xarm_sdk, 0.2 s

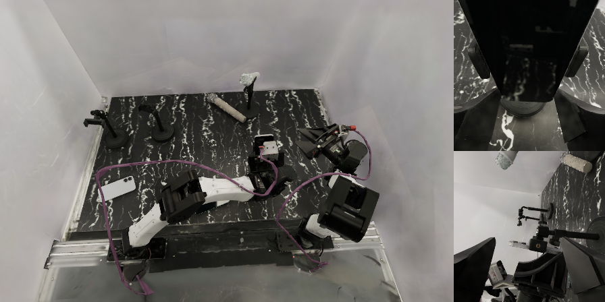R 321 -313 219, 84 54 -1, 8 -14 -99, 90. L 298 -184 127, 98 -3 -19, 0 -99 13, 71. Camera -173 -9 928, 53 -3 -85, -5 -100 0
right.set_servo_cartesian([321.0, -312.9, 219.5, -90.7, -9.0, -57.3])
right.set_gripper_position(846)
left.set_servo_cartesian([298.3, -183.6, 127.4, 144.8, -76.5, 34.5])
left.set_gripper_position(667)

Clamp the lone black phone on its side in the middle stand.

right.set_servo_cartesian([321.0, -312.9, 219.6, -90.7, -8.9, -57.2])
left.set_servo_cartesian([297.7, -163.8, 113.9, 187.7, -78.0, -3.7])
left.set_gripper_position(284)
